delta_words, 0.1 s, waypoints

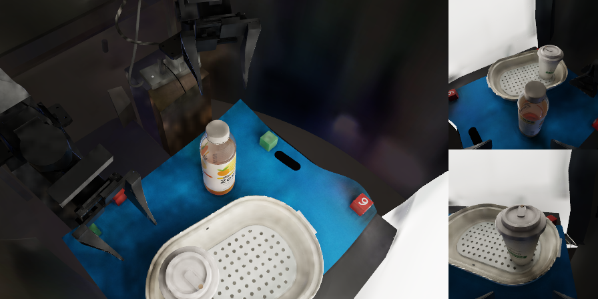R -149 579 195, 74 37 -56, -60 0 -80, 74. L -2 470 436, 15 47 -87, -99 0 -17, 74. Camera 670, 0 84 54, 100 0 0

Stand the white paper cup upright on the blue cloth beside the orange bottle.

R right 26 up 4 near 16 tipnear 3 cw 2 tipright 4 L left 2 up 12 tipnear 1 cw 1 close 1
